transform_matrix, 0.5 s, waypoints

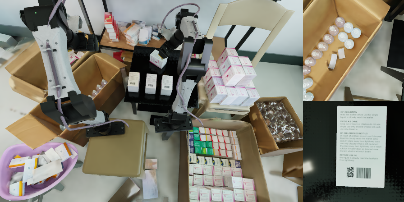R 404 -178 146, 20 33 -92, 76 -64 -6, 94. L 278 223 315, 47 -2 -88, 0 -100 2, 94. Camera -202 -8 790, 41 -8 -91, -9 -99 4
right matrix: 0.613 0.764 0.202 0.404 0.690 -0.642 0.333 -0.178 0.384 -0.065 -0.921 0.146; gripper: 0.094
left matrix: 0.881 -0.004 0.473 0.278 0.006 -1.000 -0.020 0.223 0.473 0.021 -0.881 0.315; gripper: 0.094

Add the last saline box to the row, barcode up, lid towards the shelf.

right matrix: 0.629 0.754 0.186 0.426 0.706 -0.655 0.269 -0.151 0.325 -0.038 -0.945 0.052
left matrix: 0.881 -0.004 0.473 0.278 0.006 -1.000 -0.021 0.222 0.473 0.021 -0.881 0.315
